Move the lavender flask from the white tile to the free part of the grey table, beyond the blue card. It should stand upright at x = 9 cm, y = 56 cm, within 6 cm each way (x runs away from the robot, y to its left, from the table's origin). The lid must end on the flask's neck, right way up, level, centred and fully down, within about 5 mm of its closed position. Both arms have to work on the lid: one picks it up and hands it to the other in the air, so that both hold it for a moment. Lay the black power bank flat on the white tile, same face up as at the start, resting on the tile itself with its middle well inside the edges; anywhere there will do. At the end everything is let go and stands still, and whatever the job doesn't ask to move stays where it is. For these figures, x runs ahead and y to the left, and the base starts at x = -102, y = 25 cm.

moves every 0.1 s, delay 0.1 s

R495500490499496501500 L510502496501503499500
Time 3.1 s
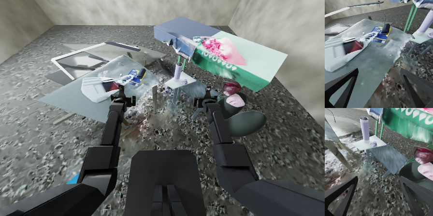C560 R572631350508557582599487499099e579603233 L437627350491553584599515501099e432603232

R490500480498492501500 L520503492501507498500
R488498469498490501500 L529507486500510498500
R490500462498488500500 L534505485501511498500
R489498463498488500500 L535502486502512497500
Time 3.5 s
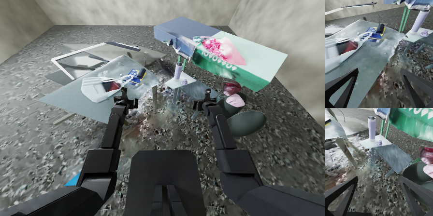C560 R567630343498559581599491510099e581603227 L444629347499552585599513493099e432604229

R488496465498488500500 L535502486502512497500
R485495466498487501500 L535503486502512497500
R485497465498487501500 L534504486502511497500
R486498463498487500500 L534504485502511497500
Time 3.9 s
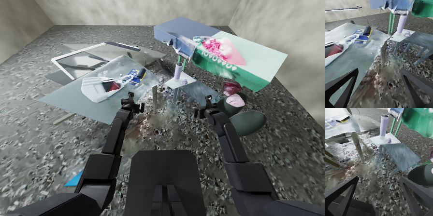C560 R562629330483561578596494526099e588600216 L457630342515548586597508478099e432604225

R485499462497487500500 L536504484502512497500
R485498463497487501500 L535504485502512497500
R485498464498487501500 L534504485502512497500
R485499463498487501500 L534506485501511498500
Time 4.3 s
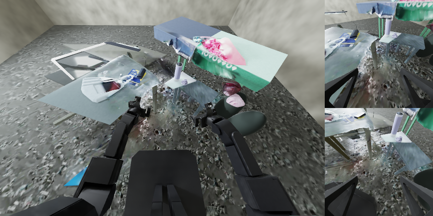C560 R557628316469562572591498542099e594596207 L471631337531543585593505464099e433604223

R484499462497487501500 L534509484500511498500
R491500477498492500500 L535509483501512497500
R496500491499496499500 L534511483500512498500
R498500498 L530513483499511499500
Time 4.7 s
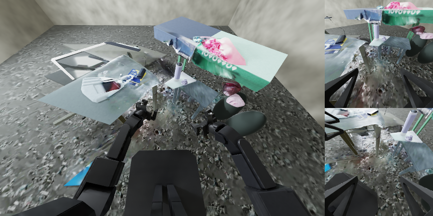C560 R553628306460564566585500552099e599592201 L484631333546538581587502450099e433604223

R498500498 L519510489499507499500
R498500498 L515510491499505500500
R498500498 L516508491500506500500
L517508490500507500500
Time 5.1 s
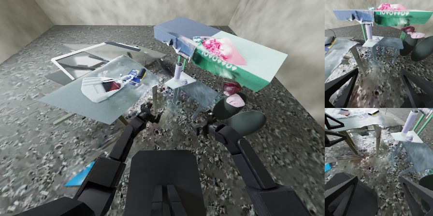C560 R552628305459564565585500553099e599592201 L491633329554536577582501442099e433604223

L513508493500505500500
L511507494499504500500
L510507494499504501500
L509505495499503501500
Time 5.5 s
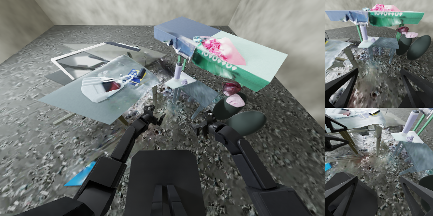C560 R552628305459564565584500554099e599592202 L496634327558534574578500438099e433604224

L509505496499503501500
L510504496500504500500
L509504496500503500500
L506504499
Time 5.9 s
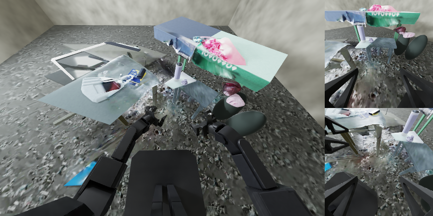C560 R552628305459564565584500554099e599592202 L498635325561534572576500435099e433604224

L504503500
L504502500
L504502500
L504501500
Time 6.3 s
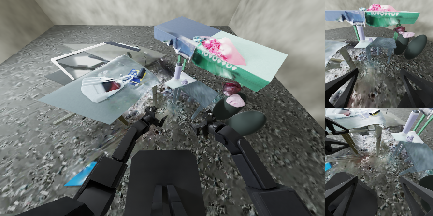C560 R552628305459564565584500554099e599592202 L499636325561534572576500435099e433604224

L503501500
L503500500
L503500500
hold
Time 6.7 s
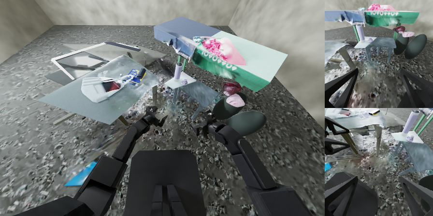C560 R552628305459564565584500554099e599592202 L499636325561534571576500435099e433604224

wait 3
B505500499
B510500498
B515500498
B519499498
B521499498
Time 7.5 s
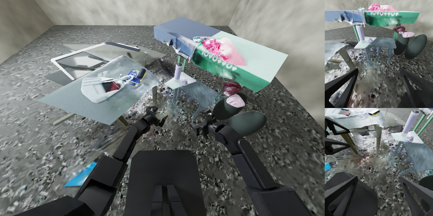C560 R552629304458564565584500555099e600593201 L499637323561534572576500435099e434606222

B521499498
B521499498
B521499497
B521499497
